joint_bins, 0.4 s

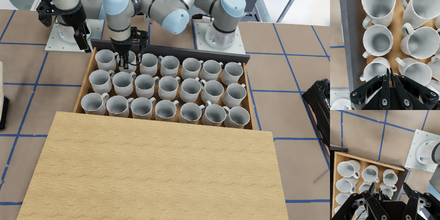R joints 88 -119 129 -95 -84 77, 265 -222 208, -8 10 -99, -98 -19 6, 87. L joints -135 -105 -111 -56 89 -133, 271 -92 94, -4 1 -100, 100 -4 -4, 7. Camera 878 14 795, -49 7 -87, 2 100 7

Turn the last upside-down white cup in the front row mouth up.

128 128 128 128 128 128 255 128 128 127 129 128 128 53
